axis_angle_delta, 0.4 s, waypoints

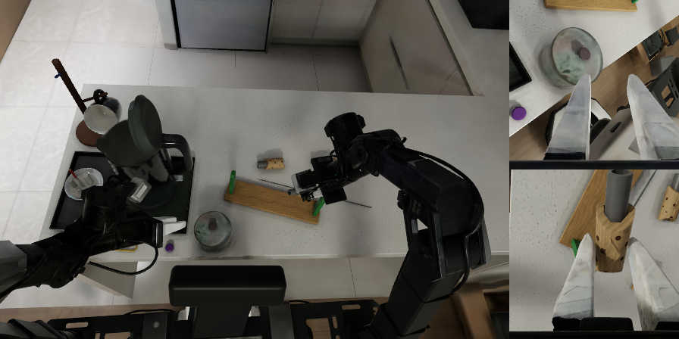R 328 -203 176, 13 31 -94, 94 27 21, 26. L 235 105 191, 38 -74 -55, -45 -67 60, 28. Camera -5 -3 871, 48 -9 -87, -2 -100 9

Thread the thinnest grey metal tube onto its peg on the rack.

right position: -2.1 5.1 -0.5; rotation: 0.85 -0.25 0.47 0.6; gripper: 2.4
left position: 0.1 -1.3 -0.3; rotation: -0.75 0.58 0.32 5.0; gripper: 2.8
